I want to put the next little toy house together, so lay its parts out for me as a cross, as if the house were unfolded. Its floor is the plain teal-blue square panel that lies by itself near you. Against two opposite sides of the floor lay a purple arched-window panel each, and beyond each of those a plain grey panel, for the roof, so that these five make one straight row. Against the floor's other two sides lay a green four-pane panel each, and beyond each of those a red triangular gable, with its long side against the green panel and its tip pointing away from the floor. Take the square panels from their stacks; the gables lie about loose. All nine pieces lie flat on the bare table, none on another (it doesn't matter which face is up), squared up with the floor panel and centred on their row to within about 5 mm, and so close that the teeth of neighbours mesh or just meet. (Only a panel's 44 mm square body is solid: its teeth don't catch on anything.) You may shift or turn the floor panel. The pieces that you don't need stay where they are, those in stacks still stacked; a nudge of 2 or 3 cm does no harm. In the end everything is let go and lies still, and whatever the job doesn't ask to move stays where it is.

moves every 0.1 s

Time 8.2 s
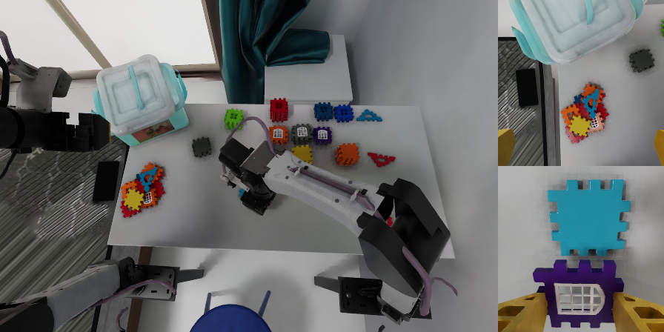C568 R501672294500600499550500587043 L415605312503588548600500494094

R502500499
hold
R501498500
R500498501
R500497501
R499497501
R499497500
R499497501
R499497501
R499497501
R499498501
R499498501
R499498501
R499498500
R499498500
R499498501
R500498501
R503503502
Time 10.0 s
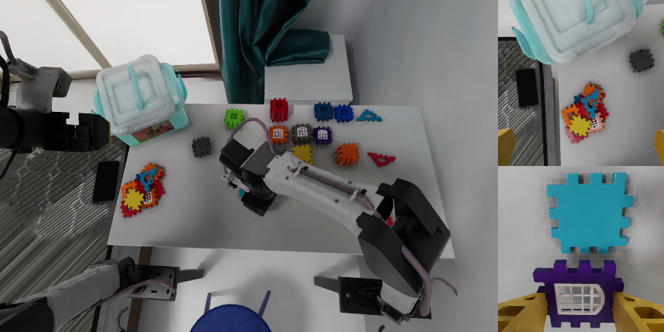C568 R502672294501600499550501587043 L415605312503588548600500494094

R505508502
R507512501
R510512500
R507512500
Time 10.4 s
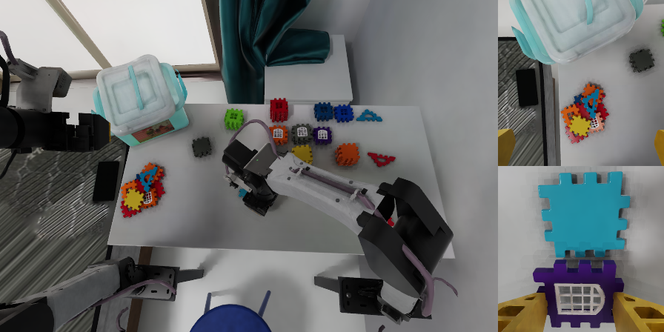C568 R502674294499600500551500586043 L415605312503588548600500494094

R505512501
R504513501
R505515500
R505517500498499498490
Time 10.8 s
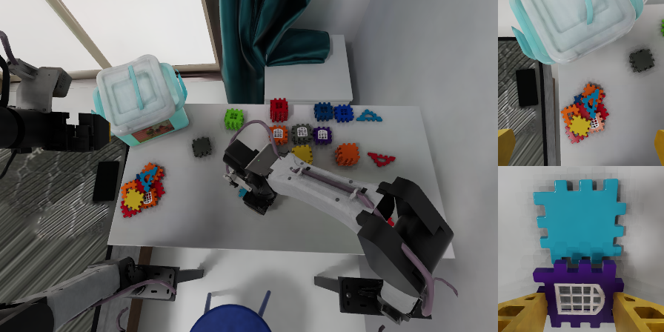C568 R502675295498600501551500586043 L415605312503588548600500494094

R506516499497499497490
R506515498497499497490
R506515498497499497490
R506515497497499496490
R506515497497499496490
R506515498497499496490
R506515498497499497490
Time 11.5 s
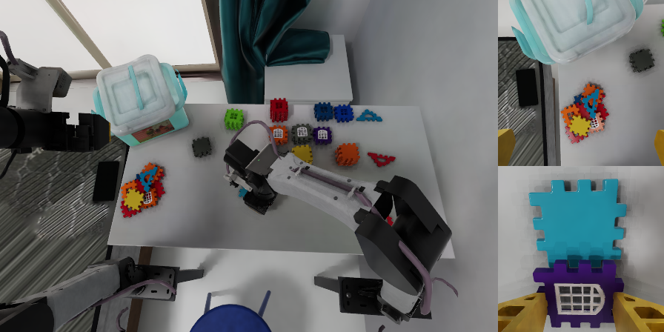C568 R502676295499600500550501586043 L415605312503588548600500494094

R505512498498500497490
R503506498
hold
hold
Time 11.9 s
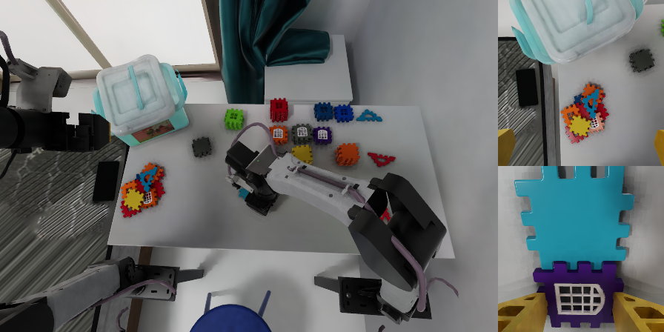C568 R503679295500600499550501586043 L415605312503588548600500494094

hold
R500500500500500500518
R500500500500500500518
R500500500500500500513
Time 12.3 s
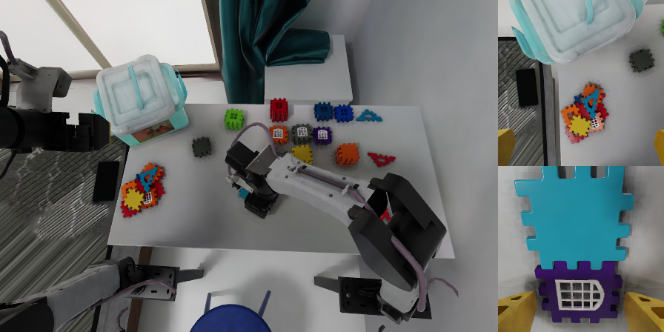C568 R503679295500600499550501586059 L415605312503588548600500494094

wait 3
R496489503502500502500
R493477506504500504500
R493467506504500504500
R493457506504500504500
R497449513505499505500
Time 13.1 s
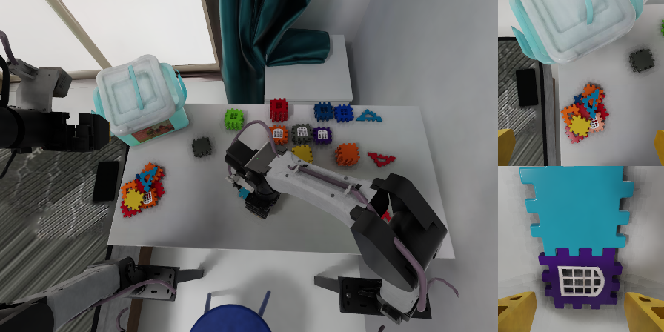C568 R504675294503600497550502586060 L415605312503588548600500494094

R502446519505497506500
R519451533505492505500
R534458544505487504500
R548469554504482503500
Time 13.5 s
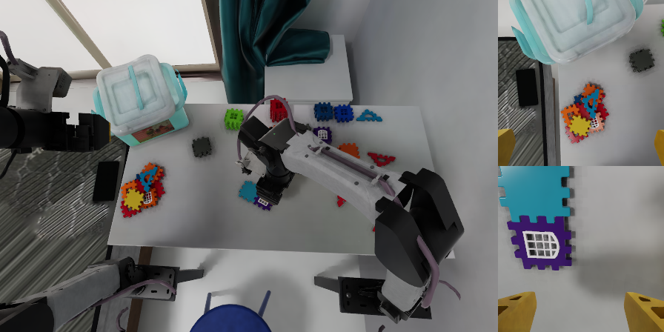C568 R514667303503600496546503588060 L415605312503588548600500494094

R554476558504477503500
R556480562505474503500
R557485562504472502500
R555491561503471501500
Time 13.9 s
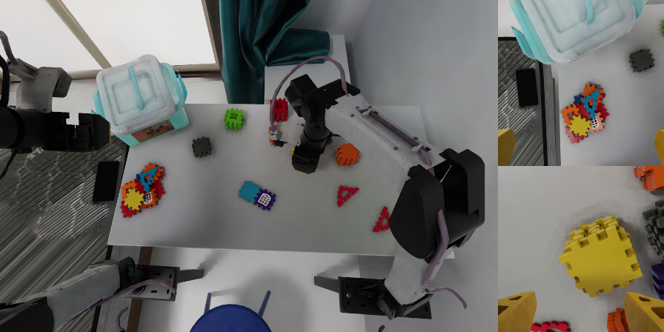C568 R534663323501600498530502595060 L415605312503588548600500494094

R553495559502471500500
R539497548502475500500
R527499539503479500500
R513503525502485500500
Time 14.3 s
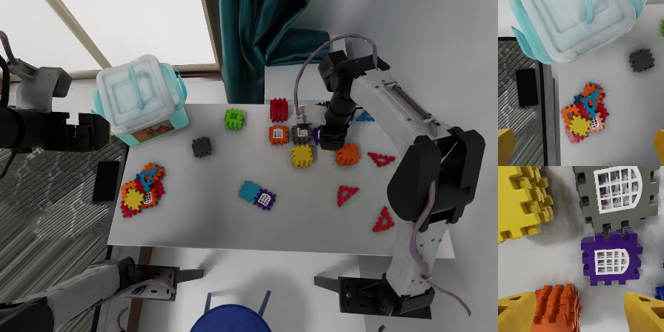C568 R548665338500600498512502599060 L415605312503588548600500494094

R503505516502490500500
R500504511502494500500
R499501509502497500500
R498498509503498501500
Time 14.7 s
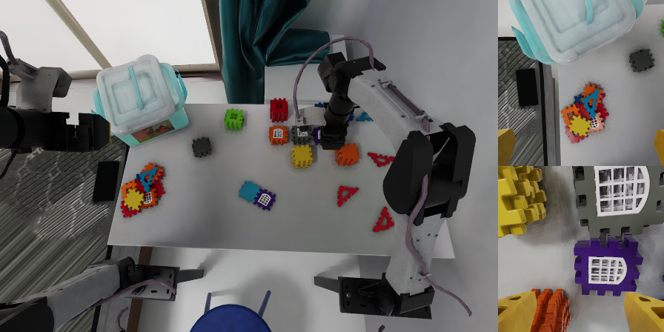C568 R548668339501600496505504600060 L415605312503588548600500494094

R499496508503499501500
R499494507503499501500
R499494506
R499494506
R499494506
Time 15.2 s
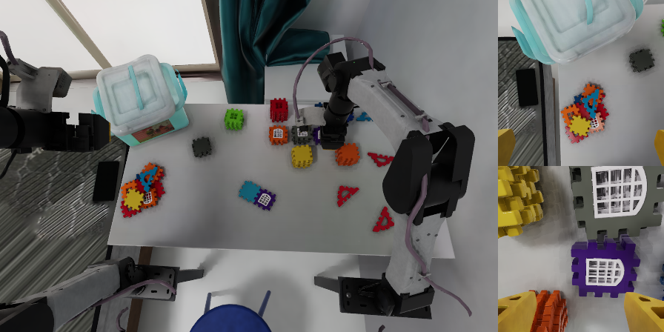C568 R548668339501600497505503600060 L415605312503588548600500494094

R499494506
R499495506
R500497504
R500499502
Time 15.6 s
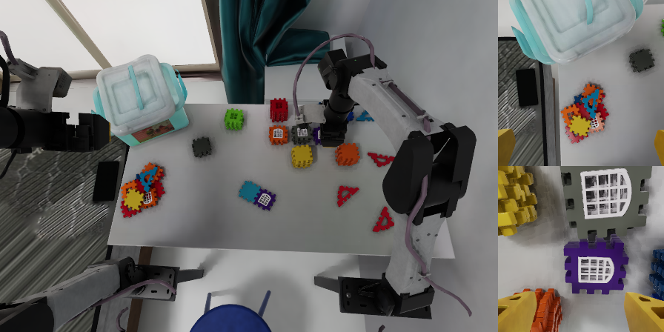C568 R548667341500600499504501600060 L415605312503588548600500494094

hold
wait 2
R500507502
R500513504499502500500
R501516504
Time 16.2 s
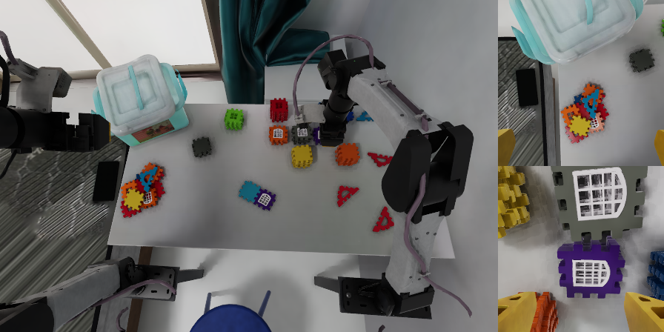C568 R548669342500600499505501600060 L415605312503588547600500494094

R501512502
R500508503
R499506503
R499508503
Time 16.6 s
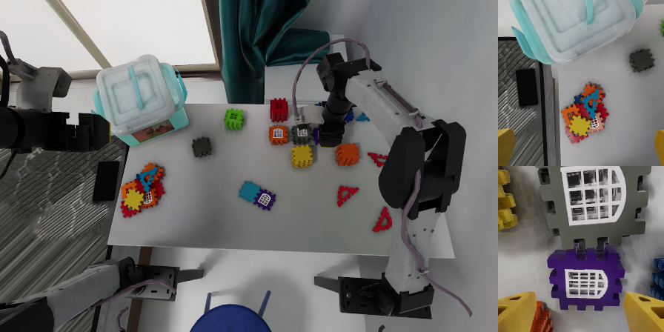C568 R548672343500600499505501600060 L415605312503588547600500494094

R499509502
R499509502
R499509502
R499506501
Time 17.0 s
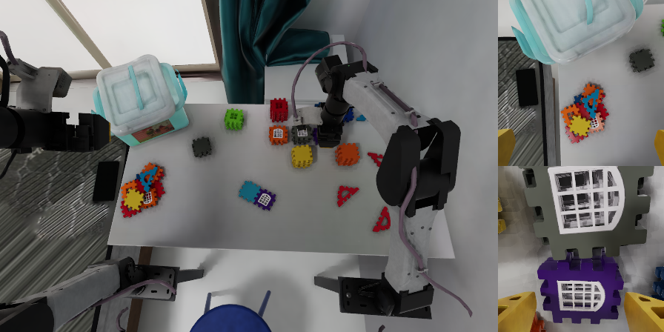C568 R548675344500600498505502600060 L415605312503588547600500494094

R499503500
R500500500
hold
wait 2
R500500500500501500468
